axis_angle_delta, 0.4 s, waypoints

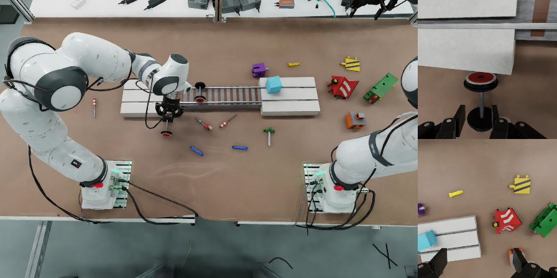R 549 -563 418, -5 1 -100, -13 -99 0, 88. L 269 239 79, -28 26 -92, 0 -96 -27, 38. Camera -248 14 1157, 36 2 -93, 1 -100 -2

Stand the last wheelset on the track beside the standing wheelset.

left position: 0.1 -0.1 0.1; rotation: -0.55 -0.84 0.05 1.8; gripper: 3.8
